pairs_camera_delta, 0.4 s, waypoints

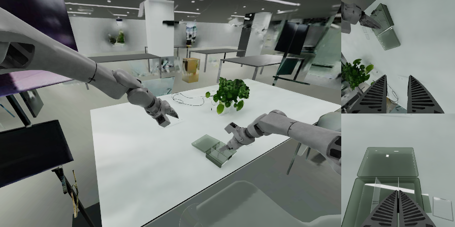R 323 232 878, -30 55 78, 78 -32 53, 1. L 8 35 777, 40 34 85, -82 55 16, 56. Base. Camera 671, 0 -87 -50

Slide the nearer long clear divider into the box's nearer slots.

R: position x=-1 y=+2 z=+2 rotation rx=+0.1 ry=+0.0 rz=+0.2 grip=-1 | L: position x=+0 y=+0 z=+0 rotation rx=+0.0 ry=+0.1 rz=-0.3 grip=+2
